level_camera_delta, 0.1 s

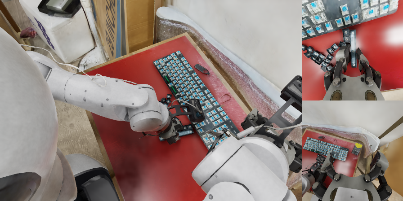R 266 427 176, 64 56 53, 65 -2 -76, 121. L 83 699 278, 42 91 8, 20 0 -98, 17. Camera 713, 0 86 51, 100 0 0

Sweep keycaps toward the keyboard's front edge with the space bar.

R500500500 L492499515500510500483
